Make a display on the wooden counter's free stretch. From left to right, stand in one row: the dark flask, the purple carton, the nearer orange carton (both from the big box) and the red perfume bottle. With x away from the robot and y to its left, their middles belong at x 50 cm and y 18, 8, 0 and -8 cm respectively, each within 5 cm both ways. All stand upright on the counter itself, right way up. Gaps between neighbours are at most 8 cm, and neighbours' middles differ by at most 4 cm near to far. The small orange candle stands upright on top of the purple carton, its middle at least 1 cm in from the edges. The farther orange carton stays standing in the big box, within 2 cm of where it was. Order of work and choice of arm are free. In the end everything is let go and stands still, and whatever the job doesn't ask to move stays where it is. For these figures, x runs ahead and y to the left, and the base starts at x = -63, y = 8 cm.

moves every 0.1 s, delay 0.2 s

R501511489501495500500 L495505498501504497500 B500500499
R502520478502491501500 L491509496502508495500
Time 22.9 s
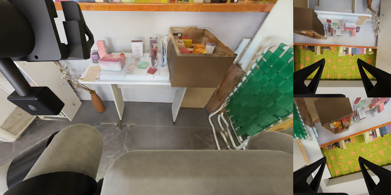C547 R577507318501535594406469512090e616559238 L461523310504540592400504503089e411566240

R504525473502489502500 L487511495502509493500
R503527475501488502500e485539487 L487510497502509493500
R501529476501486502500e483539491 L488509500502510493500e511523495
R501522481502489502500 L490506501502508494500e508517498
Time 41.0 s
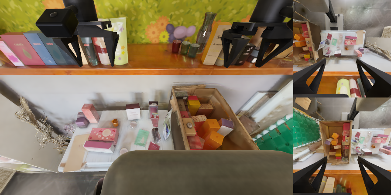C546 R567541318501599483400501499084e584483257 L469541318501599483400501499084e451483257

B519501499
B519501499
B519502499
B519502499
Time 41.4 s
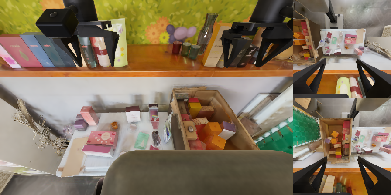C545 R563537321501599483400501497084e580479259 L464537319501599483400501498084e448479258

B519502499
B519502499
B519502500
B519501500
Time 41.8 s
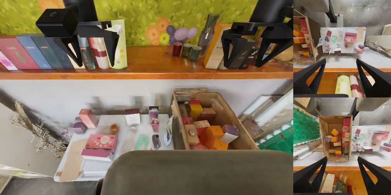C547 R566539318501599483400501499084e582481256 L467540318501599483400501500084e449481257

B519501499
B519501499
B519501499
B519501499
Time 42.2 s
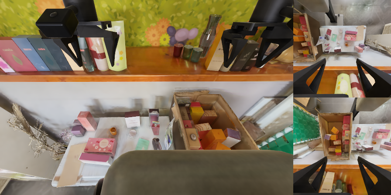C545 R564537320501599483400501498084e581479258 L465537319501599483400501498084e448479257

B519501499
B519501499
B519501499
B514501499
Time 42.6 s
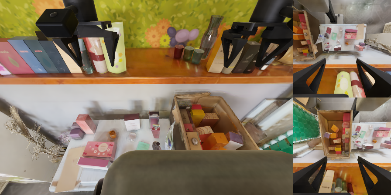C547 R566542317501599483400501499084e582483256 L467542317501599483400501499084e450484255

B509501500
B505501500
hold
hold
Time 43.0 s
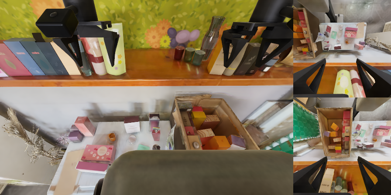C546 R565539317501599483400501500084e581481256 L466539318501599483400501500084e449481257

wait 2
R497501501501500500500
R494504501
R490506500502501501500
R491507499
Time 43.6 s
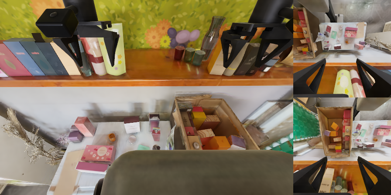C546 R564540318502599484400501499084e582481255 L466539318501599483400501500084e449481257

R490508500502501501500
R488509501503501500500
R484512500503501501500
R483513501503501501500
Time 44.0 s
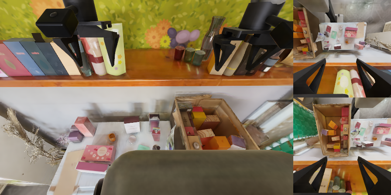C546 R559544318501599487400501500084e583481254 L466539318501599483400501500084e449481257

R479516501504500501500
R474518501505501500500e509503500
R471520501505501500500e508503502
R473521501505501501500
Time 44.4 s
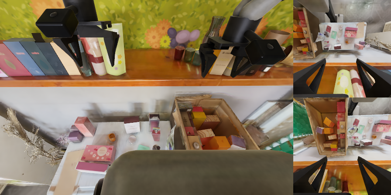C546 R550550318501600493400501501084e585482254 L466539318501599483400501500084e449481257

R485513501503501501500
R484513501504500500495
R477518503506501500495
R480514498503499500490
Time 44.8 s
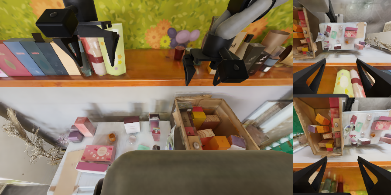C546 R543556319500600498400500503083e586482255 L466539318501599483400501500084e449481257

R482515500503499500490
R480520504505501500492
R483516499e500502510
R484517498502499499500e500503513
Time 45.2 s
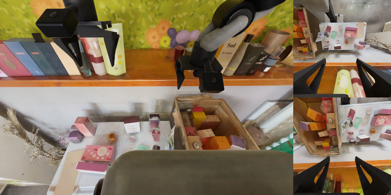C546 R533564320500600506400499505068e585482257 L466539318501599483400501500084e449481257

R482521504504501500500
R486517500
R485520498502498500500
R485525502504500500500
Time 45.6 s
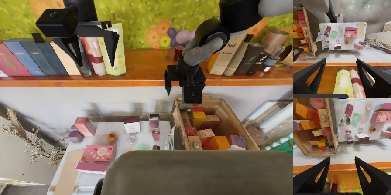C546 R526572319500600508400500504068e583483262 L466539318501599483400501500084e449481257

R487521498
R487522497501499499500
R486527502503500500500
R489523499e499509519
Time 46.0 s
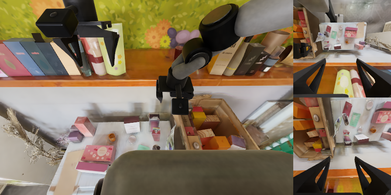C546 R522579321501599513400500506068e580484268 L466539318501599483400501500084e449481257

R489524496501499500500e501512520
R489528502503500500500
R491525499
R491528496500499500500
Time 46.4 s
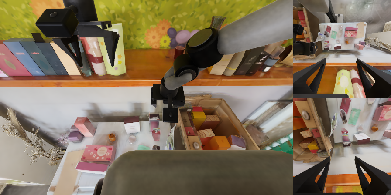C546 R518589321501599515400500506068e579488275 L466539318501599483400501500084e449481257

R492531500
R492533498501499500500
R494533499e498522523
R495534500e500526524
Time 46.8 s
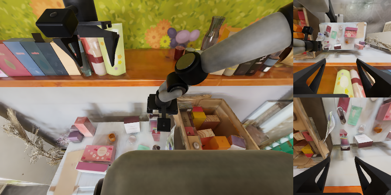C546 R515603320502599516400501506068e575494284 L466539318501599483400501500084e449481257

R497536499
R498522499
R497518500
R498520502
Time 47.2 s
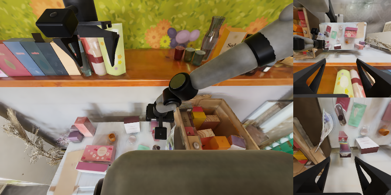C546 R514616320502599516400501506068e573502292 L466539318501599483400501500084e449481257

R499522500
R498517498
R497512501e503514507
R499508501e505511505
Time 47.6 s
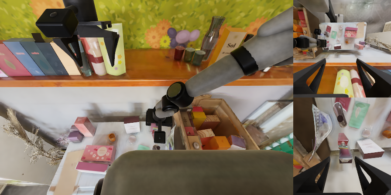C546 R514623320502599517400501506068e572508296 L466539318501599483400501500084e449481257

R500507500
R500505503
R500506503
R499506501
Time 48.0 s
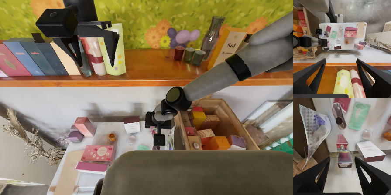C546 R514626320501599517400500506068e572511297 L466539318501599483400501500084e449481257

R500507500
R500506501
R499503502
R498500502e504504501
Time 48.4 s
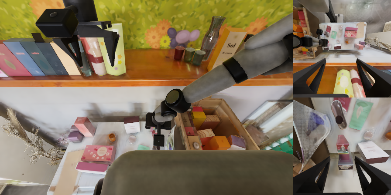C546 R514629320502599516400501506068e572513298 L466539318501599483400501500084e449481257

R499499501e504503500
R500499501
hold
hold
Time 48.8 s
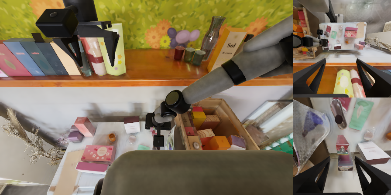C546 R514630320501599517400501505068e573515299 L466539318501599483400501500084e449481257

hold
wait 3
R499509500500499500500
R499520500500497500500
R499527501
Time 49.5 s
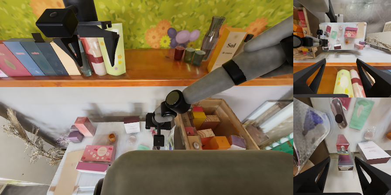C546 R514630321501599517400500505068e573516299 L466539318501599483400501500084e449481257

R499527499
R497523500500498501500e502524506
R497513500e504517503
R499511499
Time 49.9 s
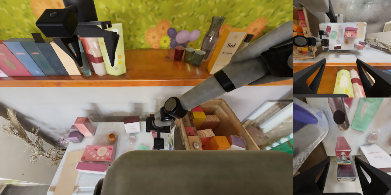C546 R514641321501598518400500501068e572523302 L466539318501599483400501500084e449481257

R502510502
R501511502
R498509499
R498508500
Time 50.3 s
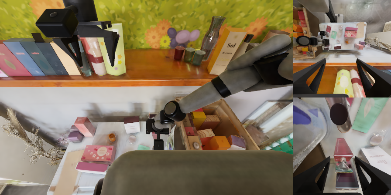C546 R514645322501598518400500502068e572528303 L466539318501599483400501500084e449481257

R499505500e503508500
R499505500e504509500
R500506500
R501507499
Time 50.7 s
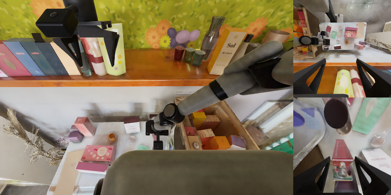C546 R513647322500598518400500501068e572531303 L466539318501599483400501500084e449481257

R501504501
hold
hold
hold
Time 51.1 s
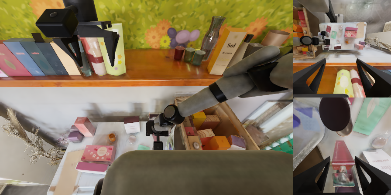C546 R514649322500598518400500502068e573533303 L466539318501599483400501500084e449481257

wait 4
R499500500500500500495
R500500500500500500495
R500499500500500500490
R500499500500500500490
R500499500500500500490
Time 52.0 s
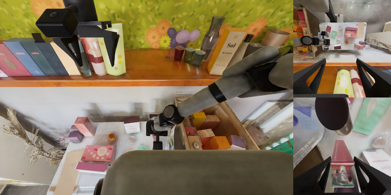C546 R514649322500598518400500502059e573533303 L466539318501599483400501500084e449481257

R500499500500500500490
R500499500500500500490
R500499500500500500490
R500499500500500500495
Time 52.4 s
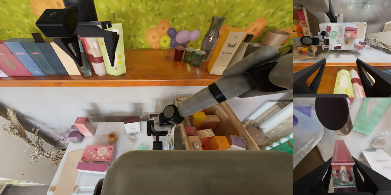C546 R514649322500598518400500502049e573533303 L466539318501599483400501500084e449481257

R500499500500500500495
R500487500500500500495 L502501500501501500500
R500475500500500500505 L504502499502503500500
R501465501 L506502498502503499500
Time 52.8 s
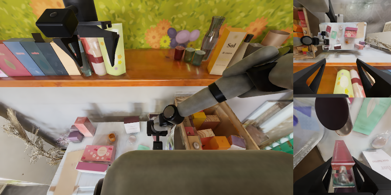C546 R513648322500598518400500501049e573531303 L466540318500599483400500501084e448481257

R503461506 L504503498502502499500
R504461505e515475490 L502504498501502499500
R505462504500503499500e517478488 L504504498501503499500
R507462505500503499500 L504504498501503499500
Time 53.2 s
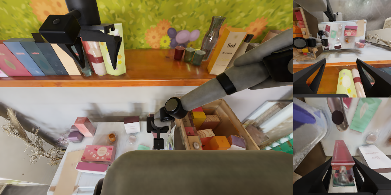C546 R513635321500598517400499501049e576523300 L468541317499599486400500506084e446482256

R507461505500503499500 L505504498501502499500
R504474505 L502503499
R505474505500503500500 L503503498501502499500
R509469504499504500500 L504503498502503499500
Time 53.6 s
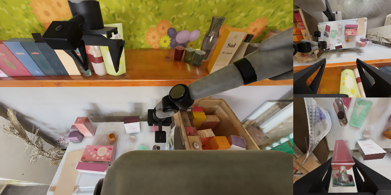C546 R514622323501598518400500503049e581514295 L470543316499599488400500510084e444482255

R509460508501505500500e518481481 L506504498502503499500
R507473508501504500500e513490488 L503503499
R509477505500504500500 L503503499501502499500
R512472505499505499500 L504504498502503499500
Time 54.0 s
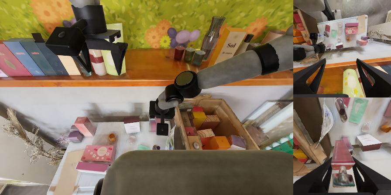C546 R517610325501598519400499508049e585508290 L471544316499600490401500514084e442483254

R514462510500506500500 L507506497502504498500
R508473509501504500500 L504504498
R511477507500505500500 L503504498502502499500
R513471508500507500500e513493485 L505504498503503499500
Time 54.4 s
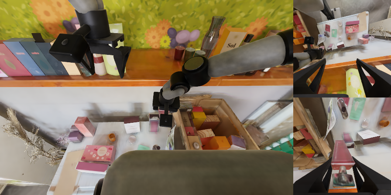C546 R520601327502598518401500513049e588504285 L473545315499600493402501519084e439484254

R516463513501508500500e516492482 L507505497502504498500
R511476509500506500500 L503504499
R513481506499506500500 L504505499502503499500
R516474509499507500500 L506505498503504499500e487508500
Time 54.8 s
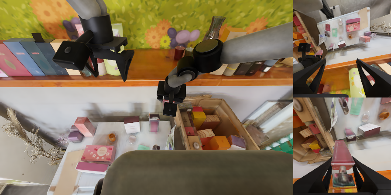C546 R526590331504598518402500522049e593501279 L475548314500600496403501524084e436486253

R520464517501509500500 L508506496503505498500
R514476512501507500500 L500506499
R513479509500507500500 L503505498501502499500
R516475510500508500500 L507504498503504499500
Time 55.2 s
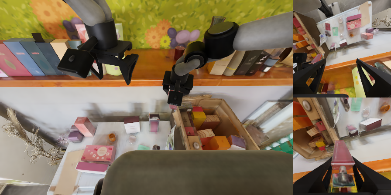C546 R531581335505598517405500530049e595498275 L477550313501600499405501530084e433489253

R521466517501510500500e509497488 L509506497503506498500
R515476512501507500500e508500493 L504505498501503499500
R514481510500506501500 L504505498501502499500
R518481511498508500500 L507505498503504498500
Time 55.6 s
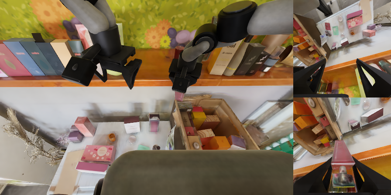C546 R536572339507598518408500538049e596497272 L480551312502600503407501536084e431490253

R522472517499510500500 L509507497503506497500
R515477513501507501500 L504505498502503498500
R514480512500507501500 L505505498502503499500
R517478516500508500500 L508505498503505498500
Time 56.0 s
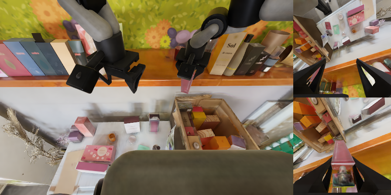C546 R544565345509598516413500549049e598497271 L482554311504600506410501543084e428492254

R521472523501510500500 L510507496503506497500e490509503
R512482513500506500500 L505506497502503498500
R511487515499505501500 L505508497502504498500
R513489521499505501500 L508509497503507498500
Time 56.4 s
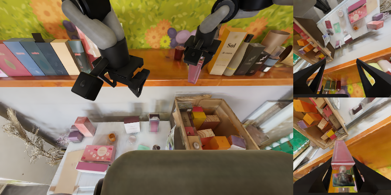C546 R552557352511598515419500559049e597496271 L486556310507599510413501550084e426494255

R519486529500508501500 L512510495503508497500
R518495529499507500500 L511511496503508497495
R515501530499506500500 L512512495504508496495
R512503526499505500500 L511511495503507496490
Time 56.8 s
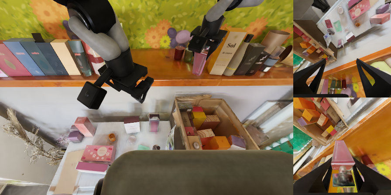C546 R557553360511598514424499565049e596497274 L489560308510599513419501558083e424497255

R509514518500504500500 L512514494503508496490
R506524514 L514516495504510495490
R501521508 L514517493503510495490
R500515502 L512516495503508496490
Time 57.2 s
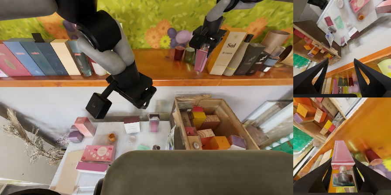C546 R562558371512598514428499570049e594501281 L495566306519597518428501570067e421501257

R500504501 L512515495503508496490e498505501
Re495494500 L513516494503508495492e502498497
Re494493499 L511515494502508496500
L511510497503507497500
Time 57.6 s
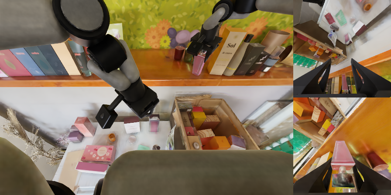C546 R563562371513598513429500570049e594503283 L499574304526595519437502577051e419504259

R497498499 L512513497503508496500
R497500499 L514517494503509496500
R498499500 L514520495503509496500
L514522495503510495500
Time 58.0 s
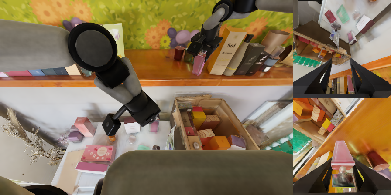C546 R563562371513598513429500570048e593502282 L503581302533592520445502583050e420504259

L514526494502510495500e502508513
Re495495500 L514530492501509495500
Re494494500 L512532496502507496500
L510535495500506496500
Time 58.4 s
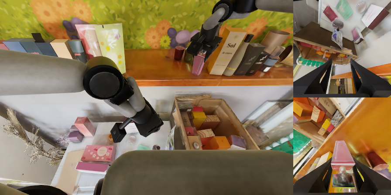C546 R563562371512598513429499570048e592502283 L508591301541589520456500590050e421508263

L508527496500505497500e506508518
L506528498500504498500e508506518
L506529500502504499500
L506534500502504498500
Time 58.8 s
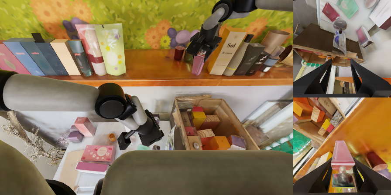C546 R563562371512598513429499570048e592501282 L511603299545588517461502592050e422513269

L504523496
L502523499e509506516
L503526502e511506518
L500528501
